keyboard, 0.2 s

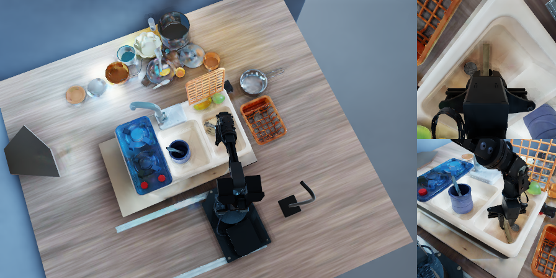R 34 1103 296, -3 100 0, -42 -1 -91, 22. Camera 1131, -1 97 25, 100 1 0

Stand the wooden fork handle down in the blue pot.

> a1
